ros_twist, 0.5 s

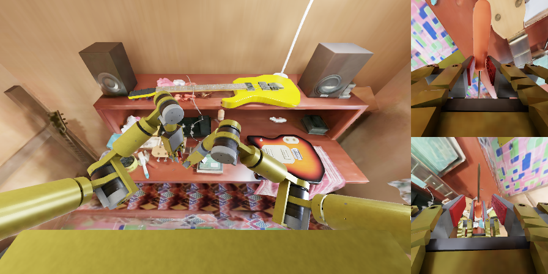R 426 84 174, 25 44 -86, -86 50 1, 48. L 460 141 138, 0 1 -100, 86 -50 -1, 22. Base. Head 0 49. Camera 62 0 754, 66 0 -75, 0 -100 0

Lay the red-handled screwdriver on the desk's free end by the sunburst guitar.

right_twist: {linear: {x: 0.033, y: 0.030, z: -0.072}, angular: {x: -0.01, y: 0.00, z: 0.00}}
right_gripper: {position: 0.048}
left_twist: {linear: {x: 0.000, y: 0.000, z: 0.000}, angular: {x: 0.00, y: 0.00, z: 0.00}}
left_gripper: {position: 0.017}
cmd_vel: {linear: {x: 0.000, y: 0.000}, angular: {z: 0.000}}
head: {pan: 0.00, tilt: 0.00}
